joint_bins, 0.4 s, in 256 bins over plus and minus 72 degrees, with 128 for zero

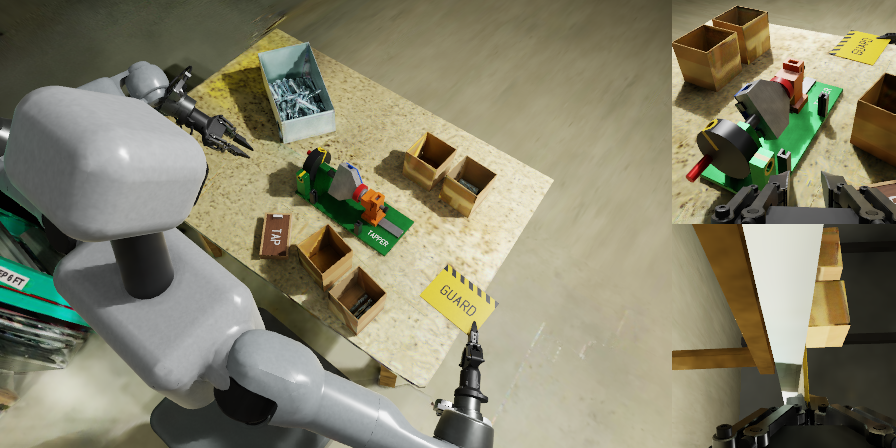R joints -12 24 -99 61 -9 15 79, 487 -445 2, 90 44 0, 0 0 100, 3. L joints 96 -8 -64 -109 -51 23 57, 414 266 227, 35 -73 -59, -90 -43 0, 28. Camera -47 -406 1143, 41 33 -85, 63 -77 0

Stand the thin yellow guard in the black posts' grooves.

130 126 128 130 127 128 127 0 128 128 128 128 128 128 128 74
